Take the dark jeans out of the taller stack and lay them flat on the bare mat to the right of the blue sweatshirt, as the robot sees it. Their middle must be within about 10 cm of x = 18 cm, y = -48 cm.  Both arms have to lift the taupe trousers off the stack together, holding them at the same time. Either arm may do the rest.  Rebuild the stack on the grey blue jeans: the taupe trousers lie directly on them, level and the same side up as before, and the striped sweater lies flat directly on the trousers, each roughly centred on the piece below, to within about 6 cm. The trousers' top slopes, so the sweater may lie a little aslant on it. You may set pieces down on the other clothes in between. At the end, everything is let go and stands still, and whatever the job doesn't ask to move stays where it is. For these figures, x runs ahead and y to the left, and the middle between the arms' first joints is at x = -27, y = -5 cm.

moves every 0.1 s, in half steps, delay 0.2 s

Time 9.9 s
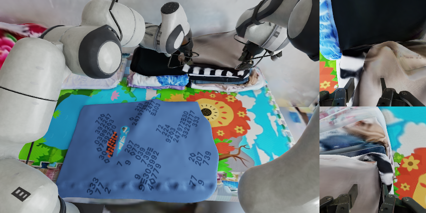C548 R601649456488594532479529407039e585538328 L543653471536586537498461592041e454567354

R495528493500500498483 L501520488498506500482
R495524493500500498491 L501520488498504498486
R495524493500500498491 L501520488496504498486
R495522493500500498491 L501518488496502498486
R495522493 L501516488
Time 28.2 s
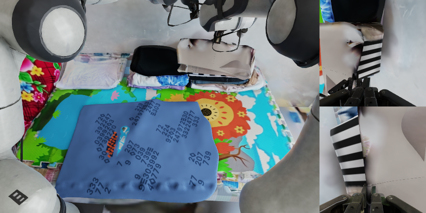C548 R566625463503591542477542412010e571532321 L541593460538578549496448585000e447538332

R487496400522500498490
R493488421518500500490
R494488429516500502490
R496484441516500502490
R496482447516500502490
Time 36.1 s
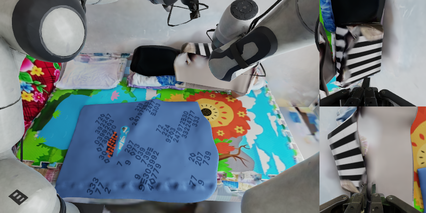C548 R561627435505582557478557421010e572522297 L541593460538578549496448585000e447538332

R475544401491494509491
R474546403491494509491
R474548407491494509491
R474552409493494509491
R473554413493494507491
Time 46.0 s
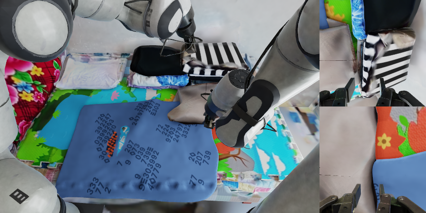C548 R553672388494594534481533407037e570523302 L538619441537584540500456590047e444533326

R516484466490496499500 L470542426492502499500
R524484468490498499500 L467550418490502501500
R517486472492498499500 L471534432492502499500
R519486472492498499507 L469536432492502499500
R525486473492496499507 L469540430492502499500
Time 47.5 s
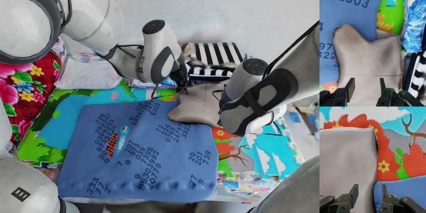C548 R567668385501597526481526405044e579521292 L530650410537589527506469595047e442530322

R536498480492496497500 L480558462494500499500
R536500482492494497500 L483558468
R540502482492494497500 L483562472494500499500
R532500483494496497500 L486554476
R528502485494496497500 L488546481
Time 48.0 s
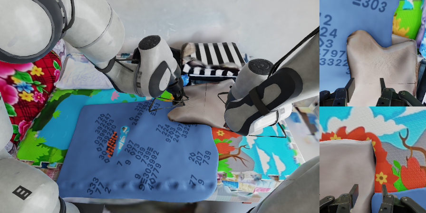C548 R574669383503597523481523405044e580521292 L527660403537590524507471596047e442531323

R524502486494496497500 L490538483
R524504486494494497500 L490534485
R524504486494496497500 L490530485496498500500
R522504486494496497500 L487528487
R517504488494496497500 L489522491
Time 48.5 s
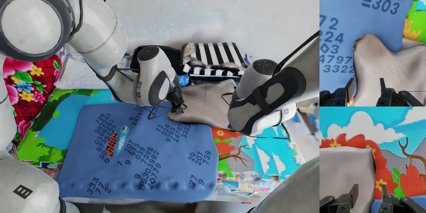C548 R578670382504597522481522404044e580521292 L526667399537590523508473596047e444533327

R517506488494496497500 L489520491
R519506488494494497500 L489520489
R519506488494494497500 L489522489
R517506488494496497500 L489518489
R513506489494496497500 L491514493
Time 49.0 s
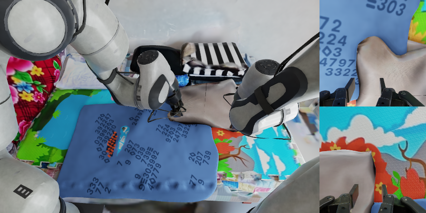C548 R580670382504598522481522404044e581521292 L526670398537590522508474596047e444534328

R511506489494496497500 L490510495
R509506489494496497500 L490508495
R509506489494496497500 L490506495
R507504493 L490506495
R502502496 L492506497
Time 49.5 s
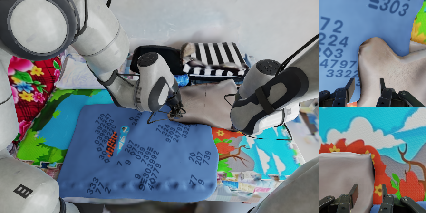C548 R581671381505598521482521404044e581521292 L526672398537590522508474596047e444535329

L494504497
hold
hold
hold
hold
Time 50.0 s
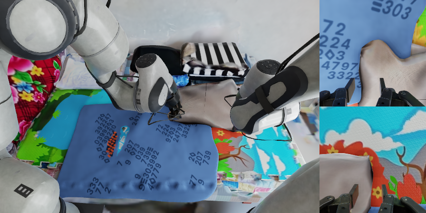C548 R581671380505598519484520403044e581521292 L524672397537590521507474596047e444535329

hold
R502504502 L502504500
R504508502 L502508500
R505518507502496500500 L502518500500498500500
R505528511 L504526500500496500500
R506540515502492498500 L506536499502494500500
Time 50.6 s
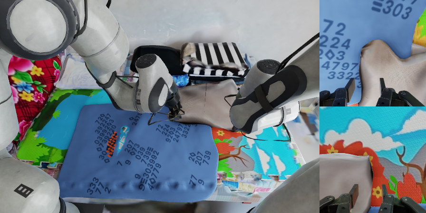C548 R582671380505598519483519403044e580521292 L524673397537590522507474596047e444535330

R506550517504492496500 L508544499502492500500
R508554517505490494500 L510546499504490500500
R510552519505490492500e434526585 L508542501502490500500
R514548520503492490500e453526579 L510536503502490500500
R520536518503496492500 L510522505500492500500
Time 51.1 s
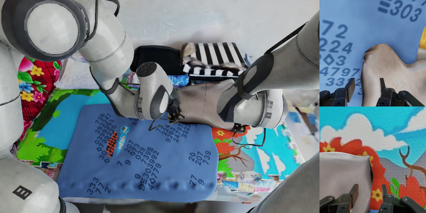C548 R581676381501598519486519403044e574523300 L525679396536590524504473596047e447539333

R524528519503498492500 L509516509500492500500
R524520519503498494500 L511512509500492500500
R520516518505498494500 L513512511502492498500
R518518518505498494500 L515514510502492498500
R520522518505498494500 L515516510500492498500
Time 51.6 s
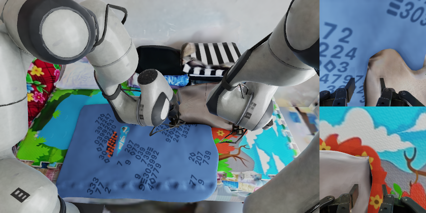C548 R582682382502598519490519402044e569525308 L524684395535590525502472596047e450541335

R520524518503498494500 L513516509500492500500
R520524518501500494460 L513512511500492500460
R518524518501502494460 L513510509500494500460
R518524516501502494460 L513510509498494500460
R518530502496502496474 L512516497496496500469
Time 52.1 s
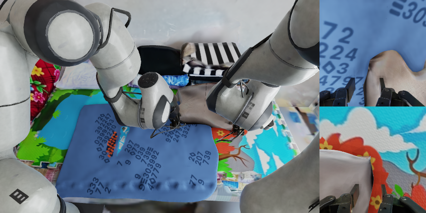C548 R582682383501598522492522403034e570526309 L525685396535589528500470595038e451542335

R515534490494502495488 L511518489494498501484e514508502
R515532490494500495489 L511518491494498501488
R515532490494500495489 L511518491494498501488
R515532490494500495490 L511518491494498501488
R515532490494500495490 L511518491494498501490
R515532490494500495490 L511518491494498501490
R515532490494500495490 L511518491494498501490
R515532490494500495490 L511516491494498501490
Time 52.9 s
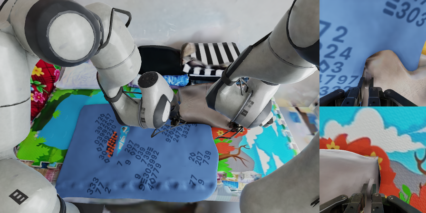C548 R582681386501597523492523403012e570526310 L525684398535589529499469595012e452542335

R515532490494500495490 L511516491494498501490
R515532490494500495490 L511516491494498499490
R515532490494500495490 L511516491494498499490
R515532490494500495490 L511516491494498499490
R515532490494500495490 L511516491494498499490
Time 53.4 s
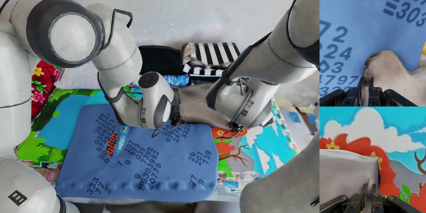C548 R582681386501597523492523403011e571526310 L525684397535589530499469595012e452542335

R515532490494500495490 L511516491494498499490
R515532490494500495490 L511516491494498499490
R515532490494500495490 L511516491494498499490
R515532490494500495490 L511516491494498499490
R515532490494500495490 L511516491494498499490
R515532490494500495490 L511516491494498499490
R515532490494500495490 L511516491494498499490
R515532490494500495490 L511516491494498499490
R515528490494500495490 L511512493494498499490
R515526492 L511508493494498499490
R515518494496500498490 L510502497494498499490
R515510496496500500490 L510494499494498499490
R516498502496500504490 L512480503494498499490
R515484506497500506490 L511468509494498499490
R517466514499500508490 L512450515
R516448520501498508490 L512432523
R515428530505498509490 L512412536502496498490
R512410540507498511490 L509396545506494499490
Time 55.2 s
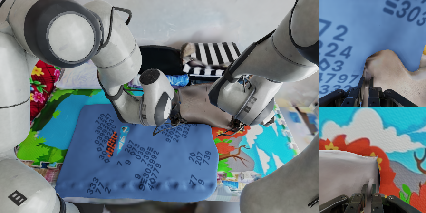C548 R583680386498598521489521403011e571525308 L525684397535590526500472596012e452541334

R507398545509498511490 L505384551506494497490
R503394547509498511490 L502380553506494497490
R505390551511500507490 L502376557508494497490
R504392553509500507490 L501376561508494497490
R503398547508500505490 L501380561508494497490
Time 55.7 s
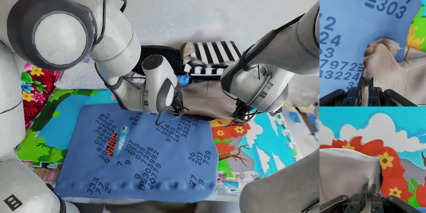C548 R585669393491597523488522403011e574523299 L527672403534590527500472596011e451537327

R503404543506500505490 L503382561508494497490
R503408543506500503490 L503384563508494497490
R506410541504500502490 L503384563508496499490
R505410543504502502490 L503384563510496499490
R505408543 L503380563510496499490
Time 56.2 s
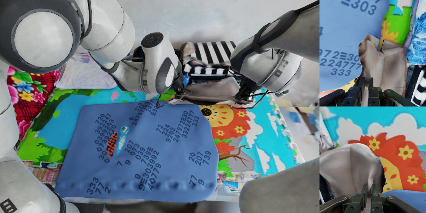C548 R585651403487595529488528405010e575521291 L528656413535589531497468595011e448532321

R508408541502502500491 L503376563510494499490
R506406539502502498491 L503374563510494499490
R506404537504504498491 L503372563510494499490
R506404533 L503372561510496499490
R507402529504504498491 L504370557512494499490
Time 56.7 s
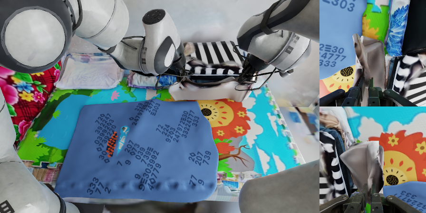C548 R586635415485593533488532406009e576520289 L529641423534587534496465594011e446530319

R507400525504504498491 L504368553514494498490
R508398521504504498491 L505366545514492498490
R506396515504504498491 L504364539514492498490
R509394509504504496491 L504360533514492500490
R509392507504504496491 L505358531516492500490
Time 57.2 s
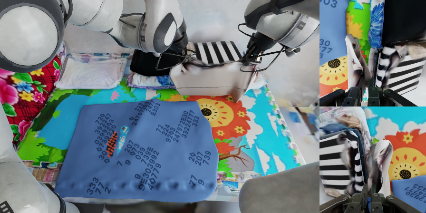C548 R588618423485591538487537408009e576520286 L530624431535585539494460592011e444529317

R511394505504504496491 L507360529516490500490
R513398505504504496491 L507362527518490498490
R513404509504504496491 L509370531518490498490
R515410514 L508376537518490498490
R514420522502504498491 L509384545518490498490
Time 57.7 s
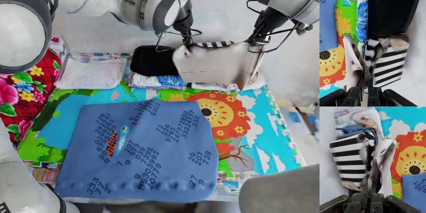C548 R590599428486589544487542410009e576520282 L533605436534582546491454589011e442527314

R515426530 L510388553518488500490
R518436542500504498491 L511398564518488500490
R518446554500504496491 L512408576518488500490
R521462569 L514422590520488500490
R524474579 L517434602520488500490
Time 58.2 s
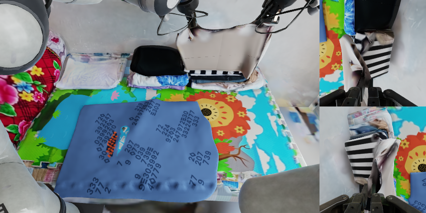C548 R592584433486586548487547413009e576520283 L535590440533579552488449585010e442527314

R525484585496504498491 L518444609520488500490
R525490589 L518448613520490500490
R523494589498504500491 L514450614520490500490
R521496589 L512452614520490500490
R517500588500502500491 L510454614518490500490
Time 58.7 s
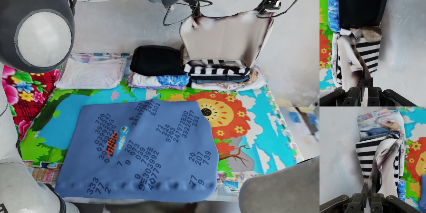C548 R596578446487586550487548413009e577522294 L539585453532575558485444581010e448532321

R517502586 L508456612518490500490
R515504584 L506460611518490500490
R515506582500500500491 L506462609518492500490
R513508580 L505464605518492500490
R512508576500500498491 L503464603518492500490
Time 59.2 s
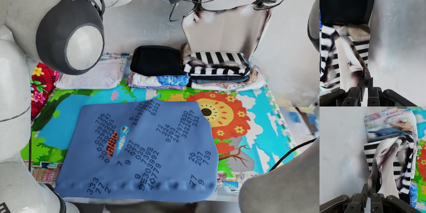C548 R599578460488585551485550414009e577526308 L542585467530572562483440578010e454540330

R508506555 L499462582516494500490
R507506549 L498460576516494500490
R506504541 L496460570516494498490
R502504534500498500491 L493456564516494500490
R501504532 L491458561514494500490
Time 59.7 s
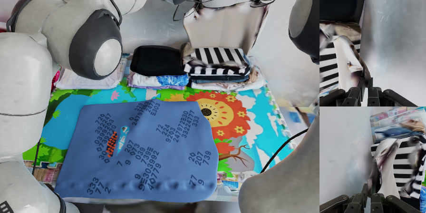C548 R601580471488584553485551415009e578531319 L544587478529570566481437575010e459549338

R499506528 L490458557514494500490
R499504526 L490458555514494498490
R498504520 L489458549514496498490
R496504518 L487458547512496497490
R496504518 L487458547512496497490
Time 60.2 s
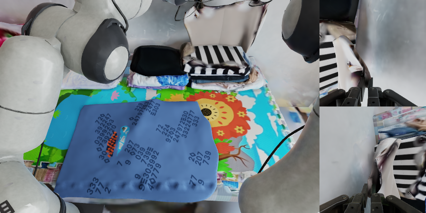C548 R602581476488584554484552416009e579534324 L545588483528568568481435574010e461554341

R496504516 L485456543512496499490
R496504514 L486456541512496499490
R497504512 L486456539512496499490
R495504508 L486456537512496499490
R496504504 L484454533512496499490
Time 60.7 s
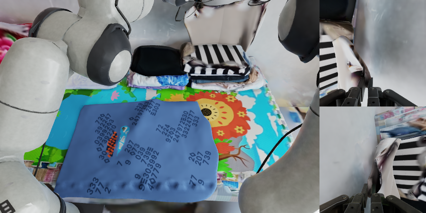C548 R602581479488583554484552416010e579535326 L545588486528567568480434573010e461557343

R494504501 L483454530510496499490
R494502501 L483454530510496499490
R492502501 L483452530510496499490
R494504499 L483456528510496497490
R496510498 L485462525510496497490
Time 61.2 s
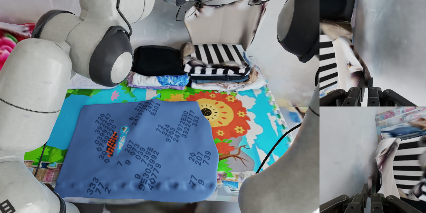C548 R602581480488583554484552416010e579536327 L545588487528567569480434572010e462559344

R498514496 L488470519508496499490
R503518494 L493474513506498499490
R507518493 L495478508506498499490
R509518491 L495484506
R511520491 L498488502
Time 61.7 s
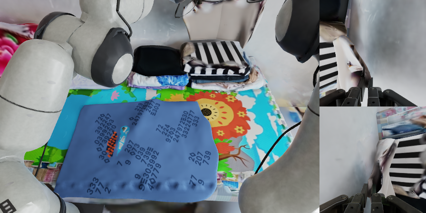C548 R600579481487583554485552416011e579537328 L544585490527565571480431570010e462560346

R511520491 L498492502
R511520491 L498494500
R511520491 L498496500
R511522491
R511522491
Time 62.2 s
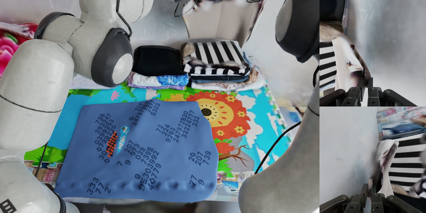C548 R600579481487583554485552416011e579537328 L544583490527563572480430569010e461560346

R511522491
R511522491 L498500498
R511522491 L498502496
R511522491 L498502496
R511522491 L498502496
R511522491 L498502496
R511524491 L498506496
R511526491 L498508496
R511534491 L498516496
R511540491 L498522496
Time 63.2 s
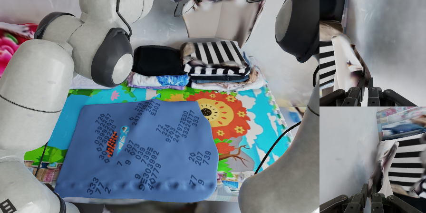C548 R600579481486583554485552416011e579537328 L544583491527563573479430568011e461560346

R511548489 L497530494
R511554487 L497536492
R510558479 L498540484496500500490
R511560471 L497542475
R509558459 L496540461492500501490
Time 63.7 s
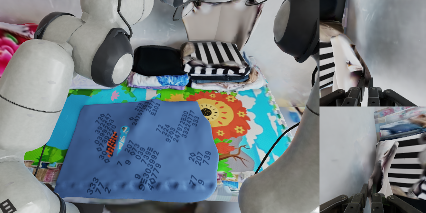C548 R600583481486584553485551415012e579537329 L544587491528562573479430568011e461560345

R508552447498500496490 L495536449492502503490
R508542430496500496490 L495526435490504503490
R507534416496500496490 L494520423490504503490
R506534404494500495490 L494520411485504504490
R505536396494500495490 L492524403485506504490
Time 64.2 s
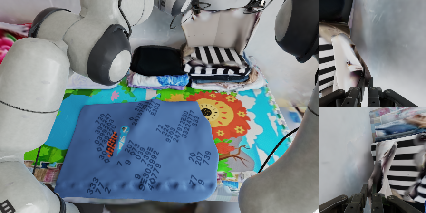C548 R600590478486585551485549414012e578536327 L543593488528563572478431569011e461556343

R504542390492500495490 L493530399483506506490
R502546388493500493490 L491538396483508506490
R502554388493500493490 L493548397483508506490
R502558388493498493490 L493556397483508506490
R504566386491498491490 L495564397483508506490
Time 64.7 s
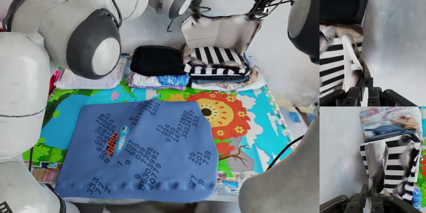C548 R599594467484586548485546412012e578530318 L542596476530567568479436574011e458546335

R506570386491498491490 L497570395481510506490
R508578388491500491490 L499576395481510506490
R508582388491500491490 L501580396481510506490
R510586392493500489490 L503582396481510506490
R509586394493500489490 L503582396481510504490
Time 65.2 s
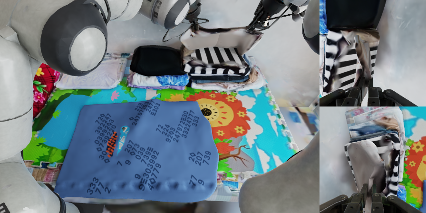C548 R598603453482589543485541410012e577526309 L540604463530572562481441578011e454539329

R509584398493500489490 L503582398479510504490
R507582400493500489490 L503582400479510504490
R508580404495500489490 L502582404480510502490
R508580406495500491490 L504582406480508502490
R508580412495500491490 L504586412480510502490
